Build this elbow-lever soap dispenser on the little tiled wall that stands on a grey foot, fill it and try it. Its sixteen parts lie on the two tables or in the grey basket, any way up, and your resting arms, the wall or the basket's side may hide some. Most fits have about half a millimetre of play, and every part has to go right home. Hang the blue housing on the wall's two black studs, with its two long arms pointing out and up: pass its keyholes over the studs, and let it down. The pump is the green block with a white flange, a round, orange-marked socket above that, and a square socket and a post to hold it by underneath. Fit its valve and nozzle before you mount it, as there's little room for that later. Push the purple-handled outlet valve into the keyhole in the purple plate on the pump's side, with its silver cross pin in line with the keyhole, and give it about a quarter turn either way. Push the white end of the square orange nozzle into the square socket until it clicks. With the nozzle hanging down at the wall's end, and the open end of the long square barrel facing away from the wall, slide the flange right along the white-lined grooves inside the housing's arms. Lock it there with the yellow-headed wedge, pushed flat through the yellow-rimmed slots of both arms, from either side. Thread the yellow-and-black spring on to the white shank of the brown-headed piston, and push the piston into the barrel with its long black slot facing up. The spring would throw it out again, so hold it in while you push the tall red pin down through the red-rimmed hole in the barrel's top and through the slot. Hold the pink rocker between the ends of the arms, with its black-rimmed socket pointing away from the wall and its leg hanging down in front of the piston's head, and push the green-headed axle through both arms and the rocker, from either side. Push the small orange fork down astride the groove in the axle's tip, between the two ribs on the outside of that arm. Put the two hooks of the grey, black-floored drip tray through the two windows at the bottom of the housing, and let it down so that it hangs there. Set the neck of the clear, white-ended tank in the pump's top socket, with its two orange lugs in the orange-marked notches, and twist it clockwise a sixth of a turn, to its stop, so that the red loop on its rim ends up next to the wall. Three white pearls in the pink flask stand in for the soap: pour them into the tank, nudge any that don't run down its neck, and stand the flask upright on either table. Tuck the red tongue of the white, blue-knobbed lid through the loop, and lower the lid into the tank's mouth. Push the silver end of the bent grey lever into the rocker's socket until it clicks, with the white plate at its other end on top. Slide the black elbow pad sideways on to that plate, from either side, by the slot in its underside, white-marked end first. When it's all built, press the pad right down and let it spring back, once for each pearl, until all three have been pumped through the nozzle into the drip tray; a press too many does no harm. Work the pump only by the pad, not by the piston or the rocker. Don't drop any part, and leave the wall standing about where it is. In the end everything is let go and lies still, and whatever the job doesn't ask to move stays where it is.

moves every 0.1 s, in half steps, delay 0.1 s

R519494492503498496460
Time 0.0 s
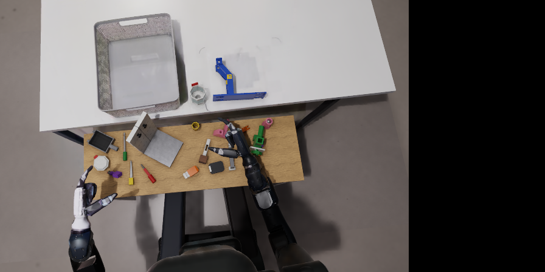C577 R506750305406468514526462589094e562756213 L420727262580493560441471575093e423749160

R540490485505496493460
R526486489511490481469
R504488497516486472485
R488484502520484468500
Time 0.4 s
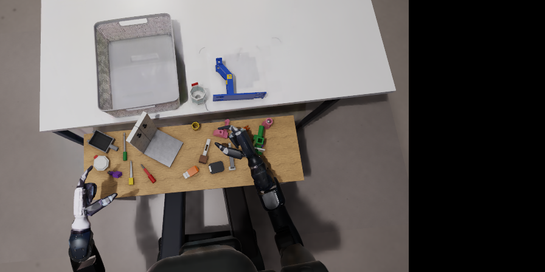C577 R508748302403475507518456588041e567755214 L420727262580493560441471575093e423749160

R483478508524484469500e547478553
R485480508524484469500e551474557
R498482516524486469500
R504482519524488469500
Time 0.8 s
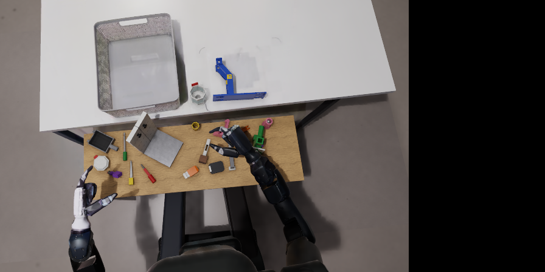C577 R503746302400498491494441581038e575751223 L420727262580493560441471575093e423749160

R494486511525486467500
R495486509526488469500
R498488512526488469500e545460555
R502492512524488469500e551454557
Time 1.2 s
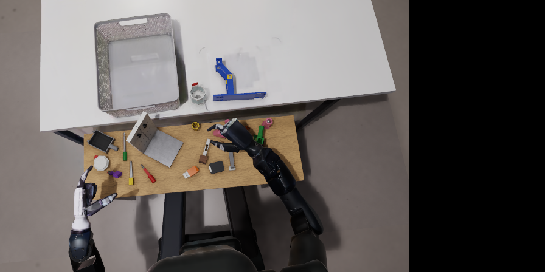C577 R501745301403519483475434571038e580747230 L420727262580493560441471575093e423749160

R517488526529492468500
R520486531530492470500
R511494522526490469500
R509496521524490469500e533450553
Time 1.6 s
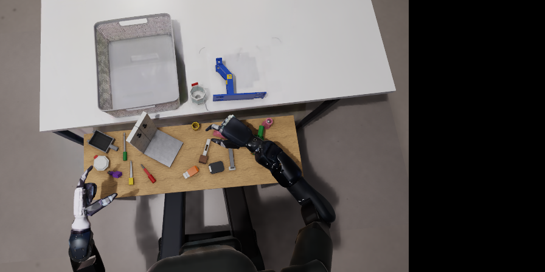C577 R501746303413545480452431554038e587739240 L420727262580493560441471575093e423749160

R513496526526492469500e535442555
R525488542531494468500
R526484546530494470500
R519490539528492470500
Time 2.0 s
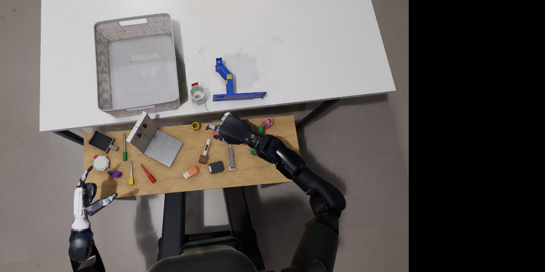C577 R503747307426566484434436539038e592730249 L420727262580493560441471575093e423749160

R517498537528494470500e518442547
R520494543528494470500e518436549
R530480559532496470500
R530474565532496472500
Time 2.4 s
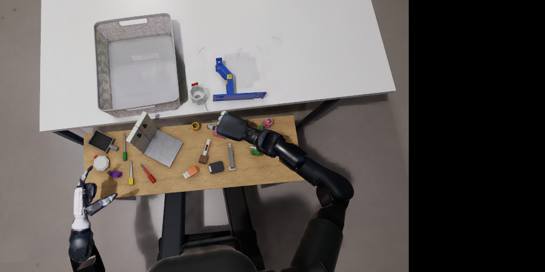C577 R506750311442581490420446526038e594722255 L420727262580493560441471575093e423749160

R523486552528492472500
R523488554528494472500e502436543
R523482558528494472500e500430544
R528460574534496474500
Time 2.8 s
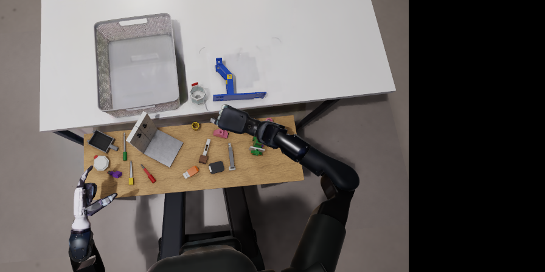C577 R510753318461592502409461513038e594713262 L420727262580493560441471575093e423749160

R528454576536496475500
R530468563530494472500
R530470559528494472500e493432533
R534462563528494473500e493426533
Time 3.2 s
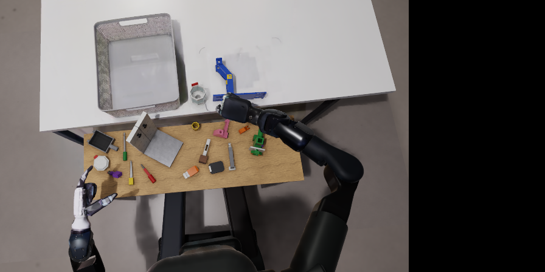C577 R517750330480596520402479502038e593704268 L420727262580493560441471575093e423749160

R533438573531496478500
R522440560524498487500
R517466539516498488500
R518482529514498486500e494460513
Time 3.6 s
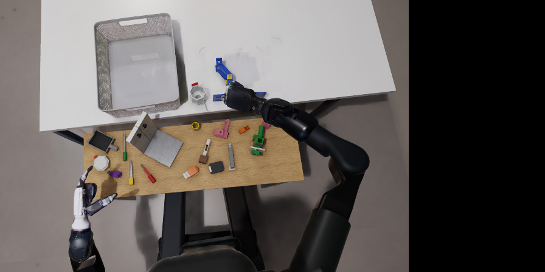C577 R522743340493594534400493497038e592694272 L420727262580493560441471575093e423749160

R519484527512498489500e494460513
R510462534513498496500
R502462529510500499500
R500490514
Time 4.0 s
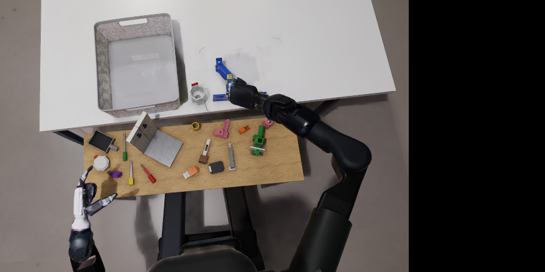C577 R526742344499592539400501496038e591689274 L420727262580493560441471575093e423749160

R499506510
R499512508e489492509
R495514507e487492508
R490500513
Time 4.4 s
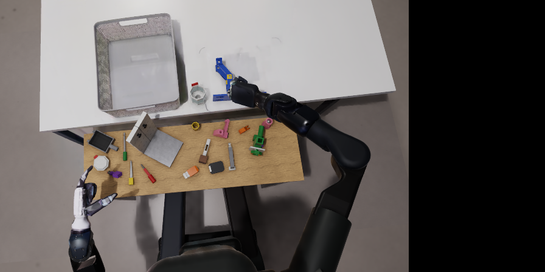C577 R528746345502592539400504496038e590688275 L420727262580493560441471575093e423749160

R486492514
R491498505
R492498501
R494496501
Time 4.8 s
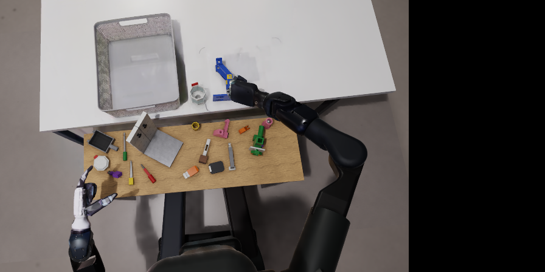C577 R527745346501592540400503496038e588688275 L420727262580493560441471575093e423749160

R496498501
R496498501
R496498501
hold
hold
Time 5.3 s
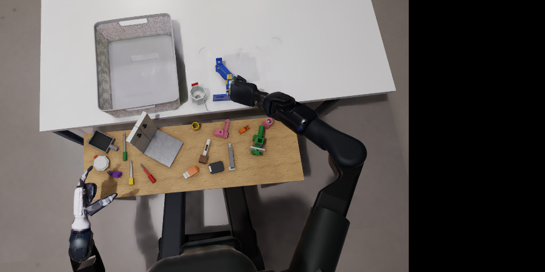C577 R526745347500591540400502496038e588688275 L420727262580493560441471575093e423749160

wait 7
R499512504
R501520510
R499524510
R499524506
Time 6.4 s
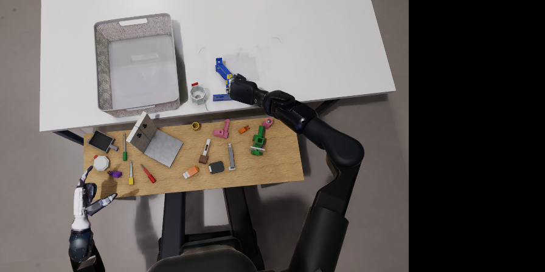C577 R526746349499591541400501496038e587689276 L420727262580493560441471575093e423749160

R498520502500500498500
R500518502
R501518504
R501520504
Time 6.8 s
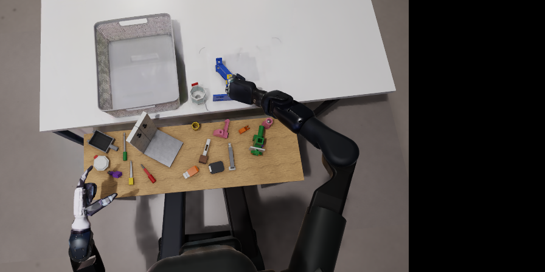C577 R526748350500591542400502496038e585691276 L420727262580493560441471575093e423749160

R499518504e487500504
R500514500e491498505
R500510498
R503514494
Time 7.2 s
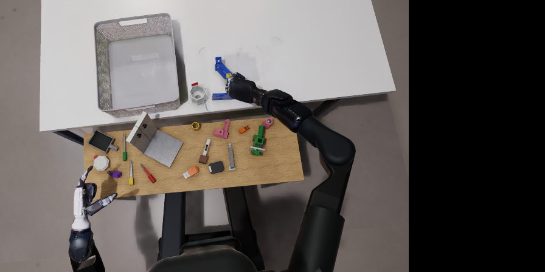C577 R526749351499590543400501496038e583691277 L420727262580493560441471575093e423749160

R503514494
R503512494
R503512494
R503512494
R503512494
R503510494
R503510494
R503510494
R503510496
R503508496
R503510496
R503510496
R503508496
R503508494
R503510494
R503510496
R504510497500500498464 L490492487504502503500
R503508496500500500464 L479486473505504507500
R503476496498502502495 L509470479512510516500
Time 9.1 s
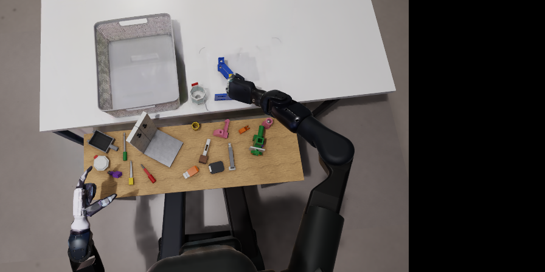C577 R525750351500591542400502495004e583691277 L419725261580492559442469575093e422749160

R499442496497502504500 L545456492519514525500
R483422492496500516500 L563454500523516525500
R472408496499500526500 L558458502521514523500
R472414498501500524500 L548468502516510518500
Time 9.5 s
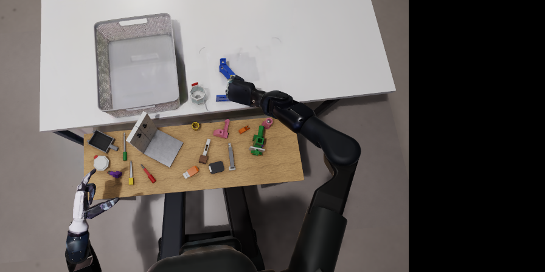C577 R523745347495593536400497496000e585688277 L425718259585498553453453574093e420748161

R484442502502500514500 L532478502509506511500e509510519
R488450502502502512500e506472501 L526484501509506509500e512510518
R484448500500502514500e506470501 L524486501509504509500
R479438503504500517500 L522484501509504509500
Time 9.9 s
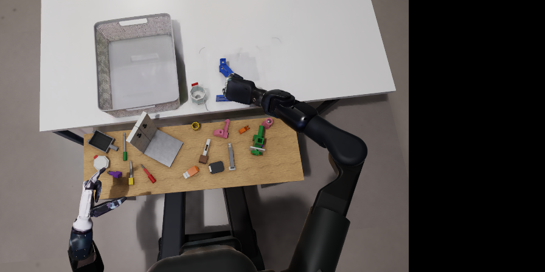C577 R520739343487594531401487497000e587685276 L432714259587503549461443573093e421749164

R483440508506500515500 L520486499507504509500
R487456504504500513500 L518490500505504507500
R489460505503500510500 L516492500505504505500
R489460505503500510500 L514492500505502505500e513508512
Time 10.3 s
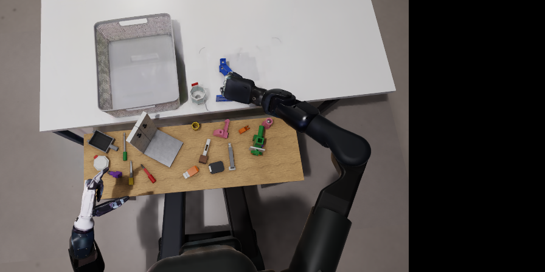C577 R517734343481594530402481497000e588683276 L435712259588505548465439571093e421750166

R489458507505500511500 L514494500503502506500e513508512
R489460505505500511500e502478502 L514492500503502504500
R491462505505500509500e500476502 L508492501503502504500
R490458511507500507500 L504496501
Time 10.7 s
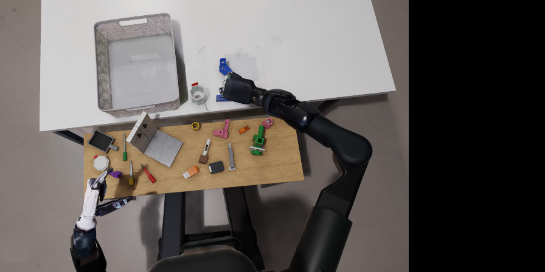C577 R516733341479594527402479497000e588682276 L438711259589506546468436570093e422751167

R492458515507502507500 L502500500
R494468511507502507500
R494472511507502507500
R496474512505502505500
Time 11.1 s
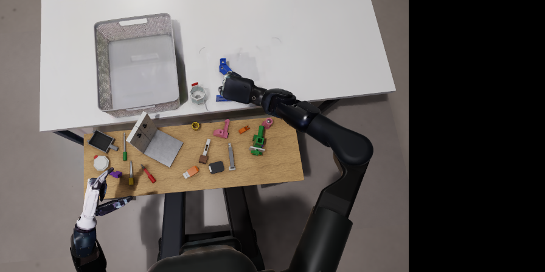C577 R516731342477593529403477496000e588680276 L438711259589507546469436570093e422751168

R497474510505500505500
R499480508
R499486506
R499492504
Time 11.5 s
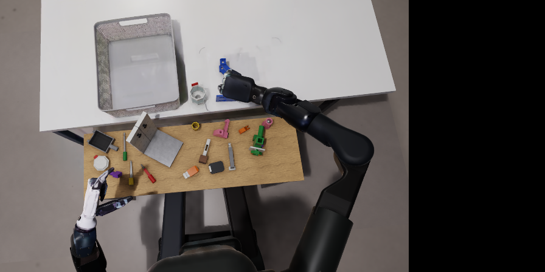C577 R515729342475592530403476496000e588680276 L438711259589507546469436570093e422751168

R500496502
hold
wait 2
R485476488495500509500 L520490501507502509500
R473452476491498521500 L538480501514502518500
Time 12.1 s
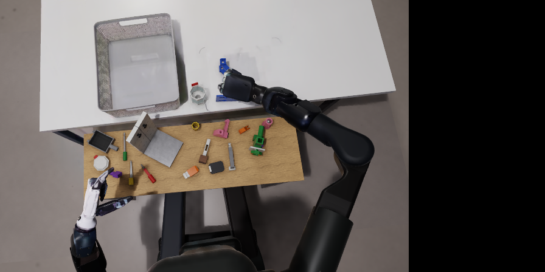C577 R515727342474592530404474496000e589680276 L438711259588508546470435570093e422751168

R470446472491496521500 L545472498515504520500
R472454466487494520500 L549472498517506521500
R469454460485494524500 L550474501517504524500
R475464464487494518500 L542478500513504520500
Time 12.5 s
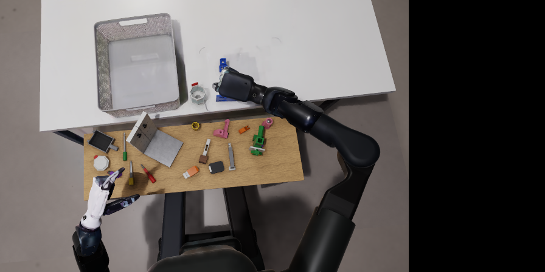C577 R507715336456587521411455498000e591678275 L447706260586520547484423562093e422752173

R471472460483492518500 L542476500515502520500
R466474451479492523500 L548476502517498526500
R473484462486494516500 L538478501514500516500
R475498458482492516500 L534476501514500518500
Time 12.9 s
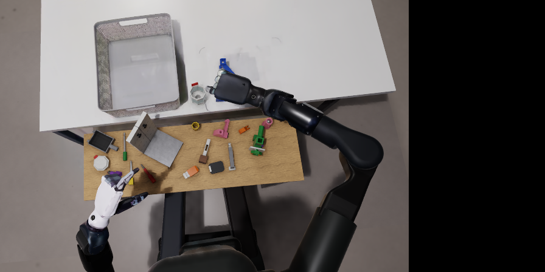C577 R501707329443581510418443498000e592678275 L455701259582528550497415553093e422753180

R469498449475492521500e500508500 L539480507517494526500e493500537
R462500438470490524500e496514501 L544470506520490531500
R460500440471488522500 L542468506518488529500
R459506442471490522500 L526478501512496516500
